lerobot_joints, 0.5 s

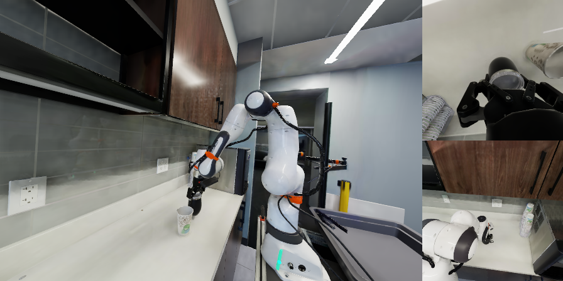R joints -26 7 13 -149 -9 164 8, 464 -99 103, 13 -4 -99, 24 97 -1, 83. Camera 106 576 505, 38 -92 -1, -92 -38 8
{"j1.pos": -26.5, "j2.pos": 6.5, "j3.pos": 13.3, "j4.pos": -148.9, "j5.pos": -8.9, "j6.pos": 163.5, "j7.pos": 8.2, "grip.pos": 94}

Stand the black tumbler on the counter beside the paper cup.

{"j1.pos": -27.2, "j2.pos": 7.6, "j3.pos": 12.6, "j4.pos": -151.1, "j5.pos": -9.4, "j6.pos": 168.7, "j7.pos": 6.9, "grip.pos": 76}
